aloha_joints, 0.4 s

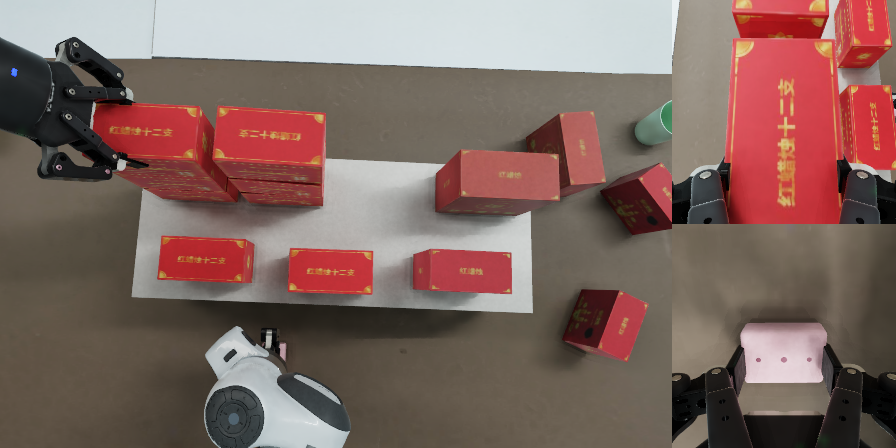R joints 43 21 14 -113 -8 133 -24, 325 106 23, 0 0 -100, 100 -3 0, 60. L joints -12 19 4 -63 -33 84 84, 635 224 396, -3 -51 -86, -100 3 2, 58. Camera 473 13 876, 14 -3 -99, 1 -100 3
[-0.202, 0.337, 0.078, -1.106, -0.568, 1.461, 1.469, 0.66, 0.758, 0.359, 0.241, -1.978, -0.147, 2.324, -0.422, 0.69]

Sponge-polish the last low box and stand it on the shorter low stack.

[-0.203, 0.350, 0.075, -1.078, -0.560, 1.445, 1.465, 1.00, 0.747, 0.323, 0.247, -1.982, -0.134, 2.294, -0.436, 1.00]
